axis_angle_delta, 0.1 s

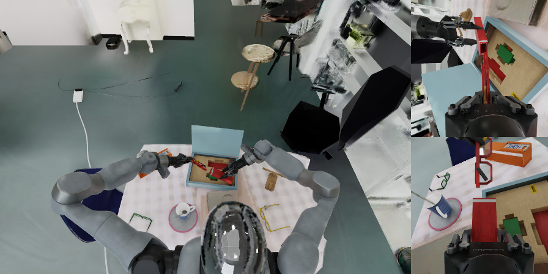R 510 -33 144, -17 72 -67, 93 -11 -35, 48. L 555 141 227, 45 -68 -58, -25 53 -81, 14. Camera -114 61 1258, 63 0 -78, 2 -100 1

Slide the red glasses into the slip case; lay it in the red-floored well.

right position: 0.3 1.0 0.7; rotation: 0.97 -0.15 0.18 0.6; gripper: 0.5
left position: 0.0 0.0 0.0; gripper: 0.0
